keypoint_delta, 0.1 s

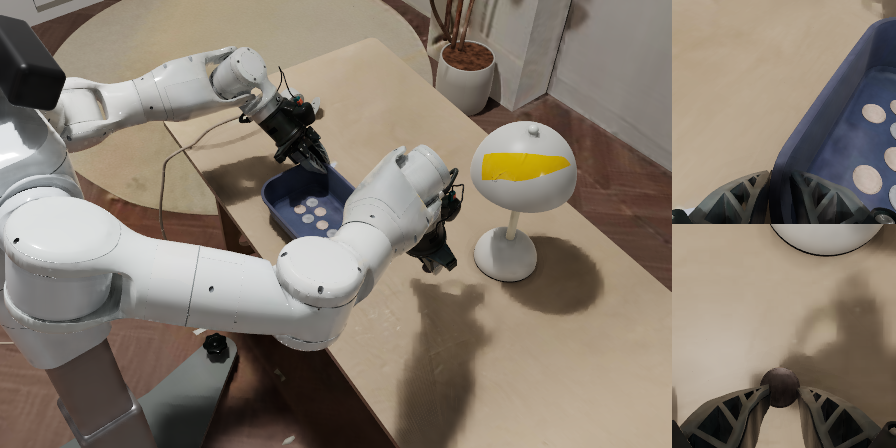R 164 1029 837, 20 97 15, 60 0 -80, 23. L -28 1039 1101, 65 71 -28, -36 -4 -93, 11. Camera 1086, 0 74 67, 100 0 0

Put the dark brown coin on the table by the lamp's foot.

R508515497508500496500499506 L500500500503500507498500493
